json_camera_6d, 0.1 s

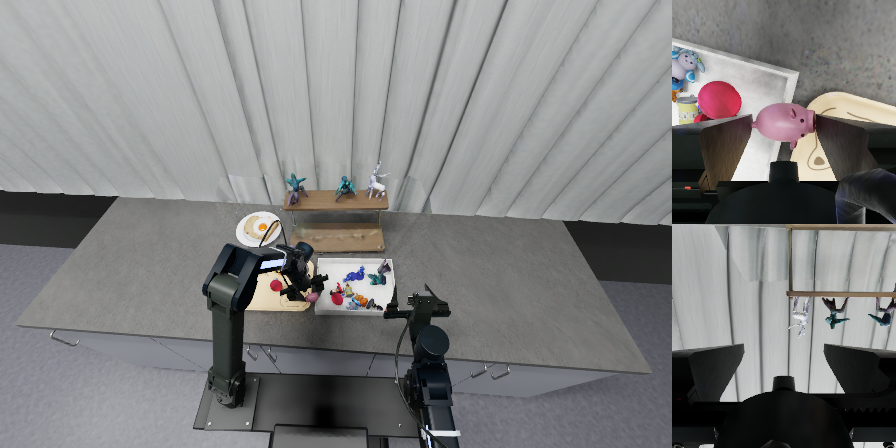R 212 183 768, -1 -73 68, -100 2 0, 84. L -86 259 964, 28 68 68, -94 32 6, 53. Camera 987, 0 -63 -77
{"right": {"position": [0.212, 0.183, 0.768], "rotation": [0.014, 0.682, 0.732, -1.000, 0.018, 0.002], "gripper": 0.084}, "left": {"position": [-0.086, 0.259, 0.964], "rotation": [0.182, 0.658, -0.730, -0.944, 0.325, 0.058], "gripper": 0.053}}

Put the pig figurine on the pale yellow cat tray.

{"right": {"position": [0.212, 0.183, 0.768], "rotation": [0.014, 0.681, 0.732, -1.000, 0.018, 0.002], "gripper": 0.084}, "left": {"position": [-0.108, 0.257, 0.967], "rotation": [0.283, 0.624, -0.729, -0.913, 0.409, -0.005], "gripper": 0.013}}
